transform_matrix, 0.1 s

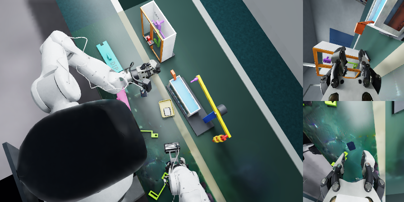R 270 -162 107, 9 24 -97, 95 -32 0, 50. L 414 307 122, 99 -11 -1, -5 -36 -93, 36. Camera 187 -75 1213, 10 21 -97, 90 -45 0
right matrix: 0.310 0.947 0.086 0.270 0.916 -0.322 0.241 -0.162 0.256 0.003 -0.967 0.107; gripper: 0.050
left matrix: -0.104 -0.047 0.993 0.414 -0.927 -0.359 -0.114 0.307 0.362 -0.932 -0.007 0.122; gripper: 0.036

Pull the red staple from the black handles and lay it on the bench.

right matrix: 0.311 0.947 0.085 0.269 0.916 -0.322 0.241 -0.162 0.255 0.003 -0.967 0.107; gripper: 0.049
left matrix: -0.067 -0.046 0.997 0.413 -0.866 -0.493 -0.081 0.327 0.495 -0.869 -0.006 0.129
